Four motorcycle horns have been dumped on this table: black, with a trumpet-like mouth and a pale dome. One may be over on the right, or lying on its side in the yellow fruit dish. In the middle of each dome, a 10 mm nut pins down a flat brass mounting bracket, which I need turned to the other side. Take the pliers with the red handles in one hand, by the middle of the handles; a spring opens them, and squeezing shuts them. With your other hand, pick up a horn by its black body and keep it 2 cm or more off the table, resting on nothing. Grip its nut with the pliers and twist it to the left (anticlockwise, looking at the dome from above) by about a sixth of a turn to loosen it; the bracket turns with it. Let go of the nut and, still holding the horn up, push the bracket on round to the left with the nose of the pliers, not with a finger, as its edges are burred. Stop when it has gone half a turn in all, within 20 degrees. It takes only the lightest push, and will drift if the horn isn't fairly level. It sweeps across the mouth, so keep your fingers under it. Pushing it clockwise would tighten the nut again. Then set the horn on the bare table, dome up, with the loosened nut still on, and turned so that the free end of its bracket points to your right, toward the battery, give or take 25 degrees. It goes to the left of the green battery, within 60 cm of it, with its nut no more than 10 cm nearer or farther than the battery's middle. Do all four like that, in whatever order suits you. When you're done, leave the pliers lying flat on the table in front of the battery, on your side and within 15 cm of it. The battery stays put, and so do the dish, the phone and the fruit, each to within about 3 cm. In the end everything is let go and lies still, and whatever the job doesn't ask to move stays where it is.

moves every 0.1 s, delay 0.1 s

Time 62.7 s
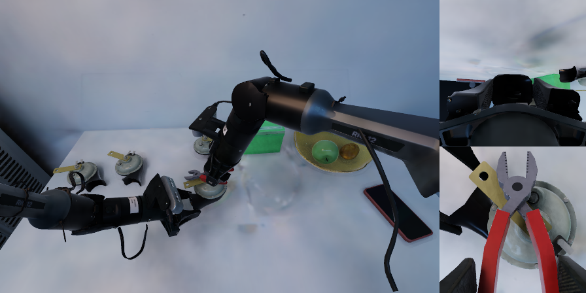C546 R493599322467594508539506592047 L479621314576553537455504589053

R497500490499494499500 L488500507500495500490
R498500490499494499500 L489500507500495500490
R497500490499494499500 L488500507500495500490
R498500490499493499500 L488500506500495500490
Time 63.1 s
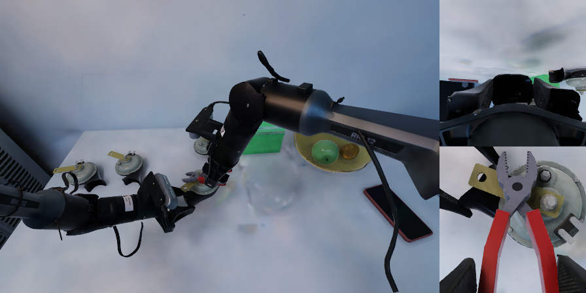C546 R492599321467594507535505594047 L475621317574554541450504586053

R499500491499494499500 L489500506500496500490
R500500492498494500500 L491499505500496500490
R501500493498495500500 L492499504500497500490
R502500494498495500500 L493499504500497500490
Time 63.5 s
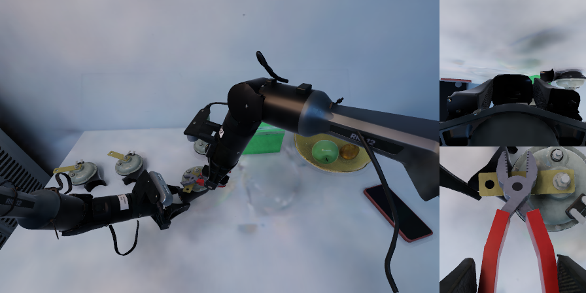C546 R492599319467594506530505595047 L471621319572554544446504584053

R502500494498496500500 L494500503
R504500496498497499500 L495500502
R505500497498497499500 L495499502500498500490
R505500497 L497499502
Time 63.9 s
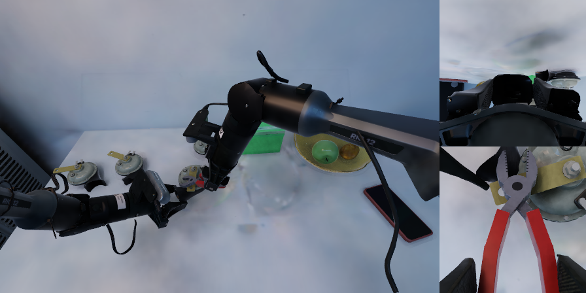C546 R491599319467594504527505596047 L469621320571554546443504582053

R504500497
R502500497
R502500497
R502500497
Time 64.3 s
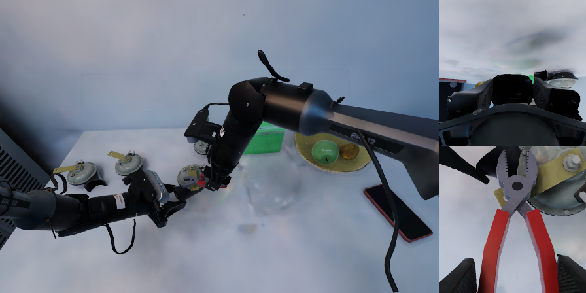C546 R492599319467594504525505597047 L469621320570554547443504582053

R501500497
R501500498
hold
hold
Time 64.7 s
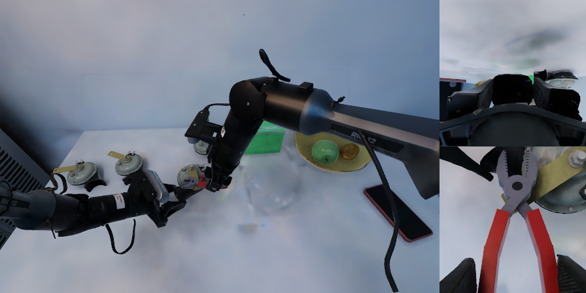C546 R492599318468595502525506597047 L469621320570554547443504582053

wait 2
R502493499501501504500
R503486499502501509500
R515482496505501515500
R525479495507501519500
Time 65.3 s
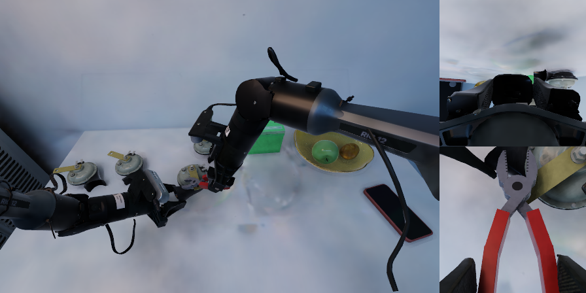C546 R494597317463593502525508597047 L469621320570554547443504582053

R521484497506501515500
R524491497506503513500 L499501505500497500490
R530498495506504512500 L497501509501494500490
R537502494507505512500 L496501514501492500490
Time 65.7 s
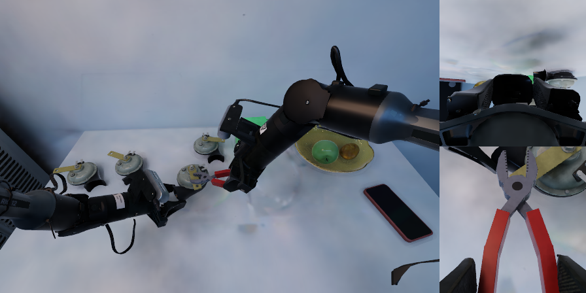C546 R503593314449586507526508596047 L468621321570554548441504581053

R526500498506504509500 L497502511501494500490
R523501499507506508500 L495503519501489500490
R526504499507508507500 L492505529501484500490
R523505500506508506500 L489506538501479500490
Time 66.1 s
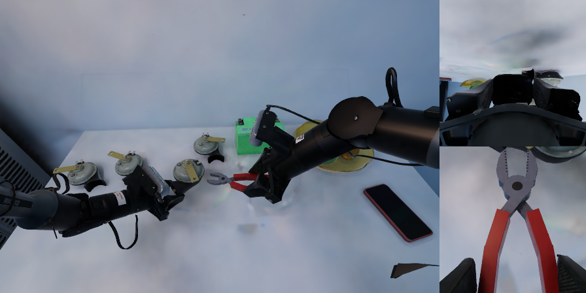C546 R513595312441579514530506595047 L466621325564553556433503574053

R516503501505506504500 L487505543501476500490
R511501502504505503500 L486504543502475500490
R510500502503504503500 L486504543502476500490
R510501501503504502500 L486504542502476500490
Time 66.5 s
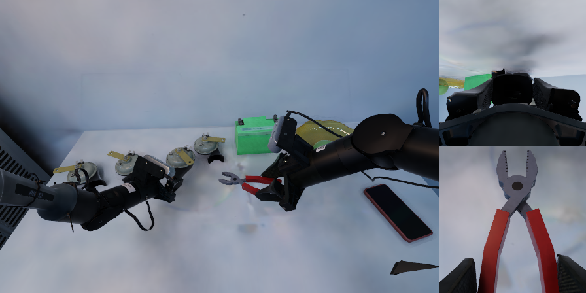C546 R519596312438576520536504593047 L462623338546553571415503553053

R509501501503504502500 L487504542502476500490
R509502501503504502500 L488503542502476501490
R510502501503504502500 L488503542502476501490
R510502501503504502500 L487503541502476501490
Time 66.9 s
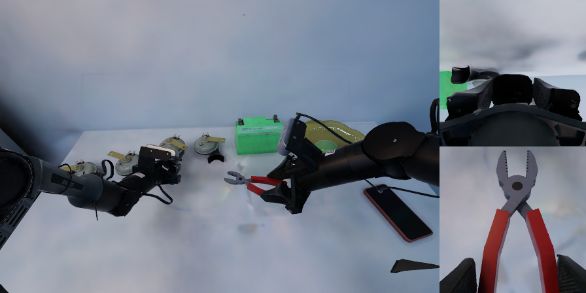C546 R522597311437574524539503592047 L458625352524552582404501528053

R510502500503503502500 L487503540502476500490
R510502500502503502500 L488502540502477500490
R510502500502504502500 L489502539503477501490
R507501500502503502500 L494500526502485501490
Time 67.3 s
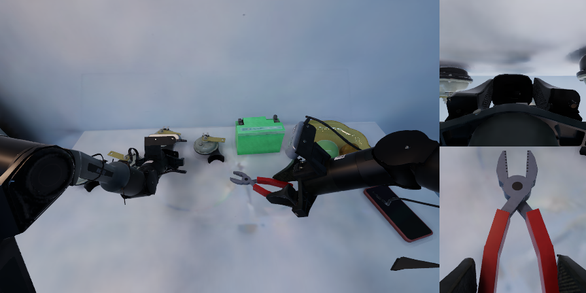C546 R525598311436572527541502591047 L453627366500551586400501499053

R506500500502503502500 L495501523502487501490
R506500501502502501500 L496501523502488501490
R506501501502502501500 L497500524502489502490
R505501501 L498498518502492502490
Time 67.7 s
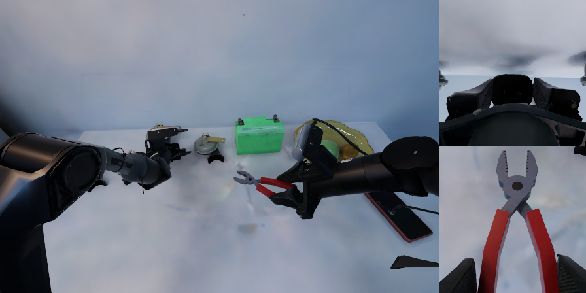C546 R527598311436571529543502590047 L450629374485550585402501482053

R504501500 L500502511502495502490
R504501500501502501500 L503504507502498502490
R504501500 L504505505502500502490
R504500500 L505504505502500502490
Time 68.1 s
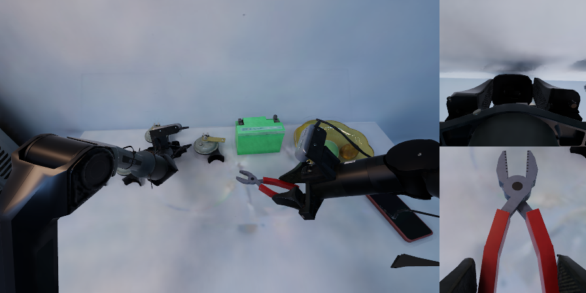C546 R528599311435570531544502590047 L449632377478551583403500474053

R503500500 L505502506503500502490
R503500499501502500500 L505501506503500501490
R503501499 L504502505503501501490
R503501500 L504502504
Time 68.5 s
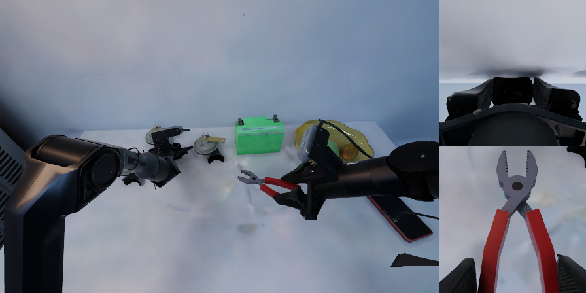C546 R529599311435569532545502589047 L449634377477550583404500473053

L505501503
L505501502
L505501502
L505501502
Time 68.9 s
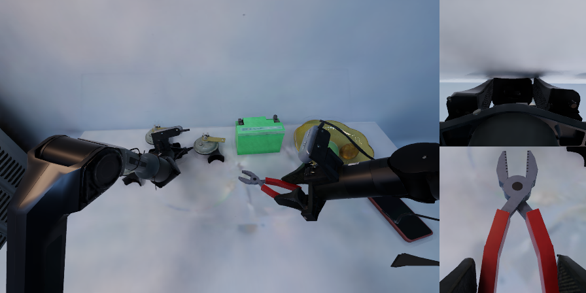C546 R529599311435569532545501589047 L449634378476549584404500473053

L505501502
L505501501
L504501500
L504501500
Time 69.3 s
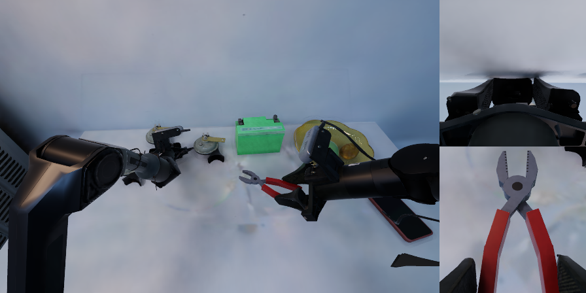C546 R529599311436569533546501589047 L449634378477548585404500473053

L503501500
L502501499
hold
hold
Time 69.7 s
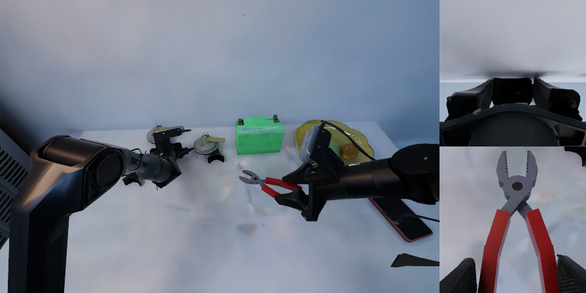C546 R529599311436569533546501589047 L450634378477548585403499474053

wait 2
L501497498499500500533
L501493498499500500533
L503482489499500500526
L503475479499499499507
